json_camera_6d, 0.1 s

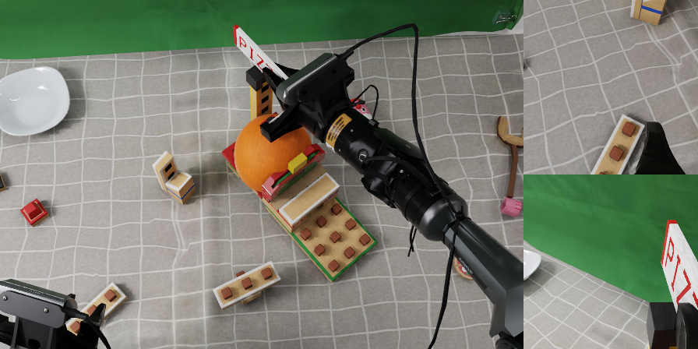R 16 -135 825, -62 -59 52, 77 -59 25, 6. L -218 165 749, 19 -35 92, 96 26 -10, 34. Camera 929, 0 -38 -92
{"right": {"position": [0.016, -0.135, 0.825], "rotation": [-0.160, -0.554, -0.817, 0.770, -0.588, 0.248], "gripper": 0.006}, "left": {"position": [-0.218, 0.165, 0.749], "rotation": [0.204, -0.898, -0.390, 0.960, 0.262, -0.102], "gripper": 0.034}}

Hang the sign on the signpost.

{"right": {"position": [0.016, -0.132, 0.832], "rotation": [-0.173, -0.567, -0.805, 0.774, -0.584, 0.244], "gripper": 0.000}, "left": {"position": [-0.218, 0.165, 0.749], "rotation": [0.205, -0.898, -0.390, 0.960, 0.263, -0.101], "gripper": 0.033}}
